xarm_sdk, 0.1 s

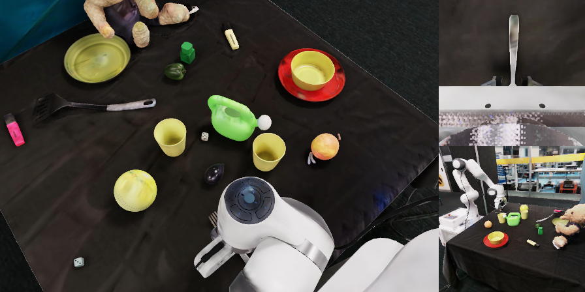R 321 120 52, -1 0 -100, 1 100 0, 31. Camera 244 245 761, 35 -30 -89, -64 -77 1
arm.set_servo_cartesian([321.0, 120.5, 52.2, -179.8, -0.7, 179.5])
arm.set_gripper_position(335)

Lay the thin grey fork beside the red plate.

arm.set_servo_cartesian([320.9, 122.1, 46.2, -179.7, 0.0, 178.7])
arm.set_gripper_position(338)
